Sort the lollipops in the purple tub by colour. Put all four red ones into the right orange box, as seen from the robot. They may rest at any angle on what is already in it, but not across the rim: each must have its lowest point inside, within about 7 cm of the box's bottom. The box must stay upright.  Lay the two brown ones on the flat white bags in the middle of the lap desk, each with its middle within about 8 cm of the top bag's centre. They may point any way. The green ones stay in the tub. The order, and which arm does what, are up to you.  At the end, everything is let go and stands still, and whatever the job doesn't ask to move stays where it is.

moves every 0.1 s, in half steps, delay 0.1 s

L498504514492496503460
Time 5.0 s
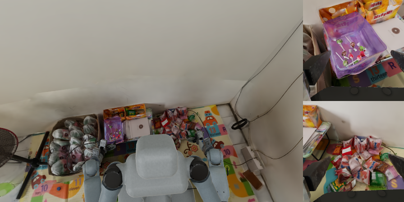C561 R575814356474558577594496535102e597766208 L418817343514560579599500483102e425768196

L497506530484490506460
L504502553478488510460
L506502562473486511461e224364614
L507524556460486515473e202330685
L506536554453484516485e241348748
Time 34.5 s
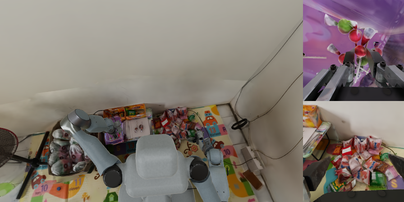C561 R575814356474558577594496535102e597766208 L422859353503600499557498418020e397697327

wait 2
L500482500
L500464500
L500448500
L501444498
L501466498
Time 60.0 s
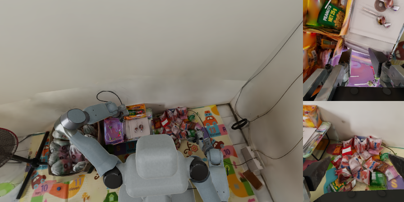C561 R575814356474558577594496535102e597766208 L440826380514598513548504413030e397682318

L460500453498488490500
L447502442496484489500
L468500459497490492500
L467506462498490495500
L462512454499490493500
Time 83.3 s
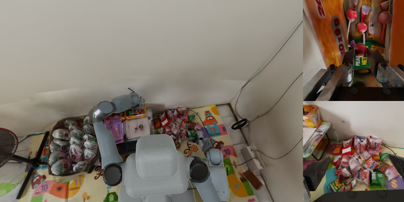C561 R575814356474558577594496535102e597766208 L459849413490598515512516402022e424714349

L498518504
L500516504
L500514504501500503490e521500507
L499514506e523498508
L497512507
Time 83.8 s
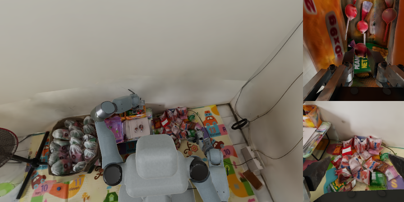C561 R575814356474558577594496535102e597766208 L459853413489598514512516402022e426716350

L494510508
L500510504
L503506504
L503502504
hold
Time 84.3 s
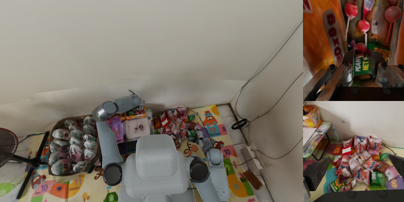C561 R575814356474558577594496535102e597766208 L458855414488598515512516402022e427717350

hold
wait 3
L500500500502498501514
L500500500500498500511
L502500496498500499509
hold
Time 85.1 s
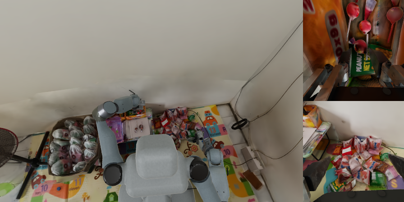C561 R575814356474558577594496535102e597766208 L458855414489598515513516402032e427717350

hold
hold
hold
hold
hold
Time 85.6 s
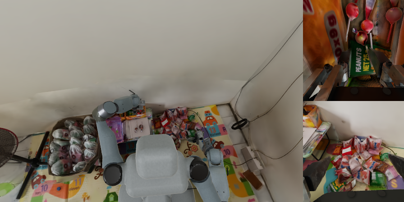C561 R575814356474558577594496535102e597766208 L458855414488598515513516402032e427715350

L502474496
L505450494
L512420488
L517406483
L524398478
L529402471e508410473
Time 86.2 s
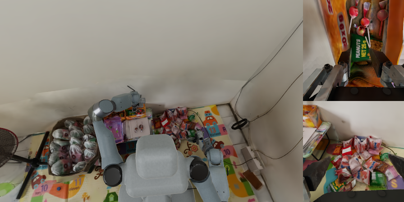C561 R575814356474558577594496535102e597766208 L460836412488598515513517402032e425703347

L531422471e517420477
L523438475
L510470483
L506490492
L503502495
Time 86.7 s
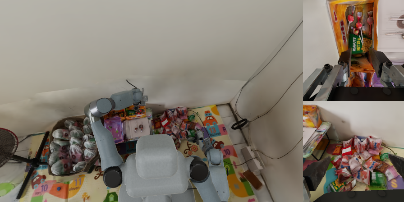C561 R575814356474558577594496535102e597766208 L465823408488598516513517402032e427691343

L503502495
L502502496
L502502496
hold
hold
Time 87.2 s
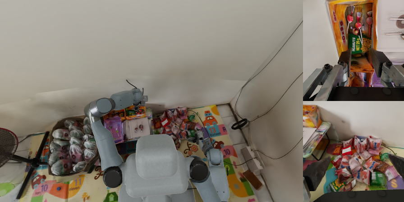C561 R575814356474558577594496535102e597766208 L465823407488598515513517402032e427691343

hold
hold
hold
hold
hold
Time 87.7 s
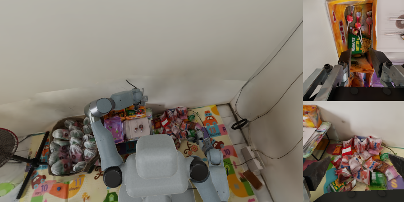C561 R575814356474558577594496535102e597766208 L465824407488598515513517402032e427691343

hold
hold
hold
hold
hold
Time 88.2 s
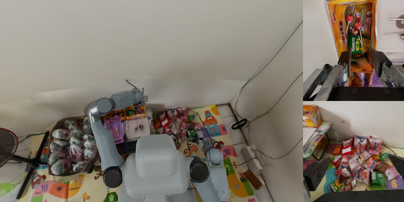C561 R575814356474558577594496535102e597766208 L465824407488598515513517402032e427691343

done
